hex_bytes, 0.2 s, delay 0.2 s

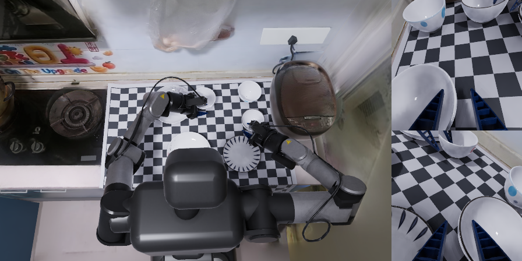R 226 1152 441, -54 60 59, 60 -22 77, 36. L 29 1155 544, 78 61 14, 4 17 -98, 38. Camera 1206, -1 94 35, 100 1 0

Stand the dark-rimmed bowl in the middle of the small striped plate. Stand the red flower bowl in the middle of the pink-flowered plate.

8008008007F17F57F3FFF7F78048037FB7FA800FFF
